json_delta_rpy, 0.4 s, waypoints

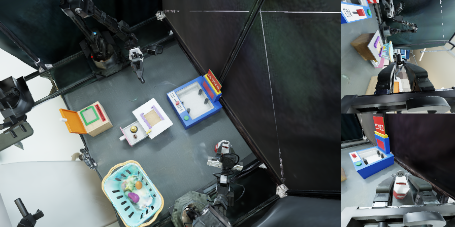R 281 -274 127, 64 72 -27, 75 -65 6, 25. L 91 187 210, -21 -98 0, 0 0 100, 18. Camera -33 -301 1193, 15 26 -95, 86 -50 0

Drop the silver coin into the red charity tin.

{"right": {"position": {"x": -1.6, "y": -9.0, "z": -11.3}, "rotation": {"roll": 4.2, "pitch": 0.3, "yaw": -2.4}, "grip": 0.33}, "left": {"position": {"x": 0.1, "y": 0.0, "z": -0.1}, "rotation": {"roll": -0.1, "pitch": 0.0, "yaw": 0.1}, "grip": 0.22}}
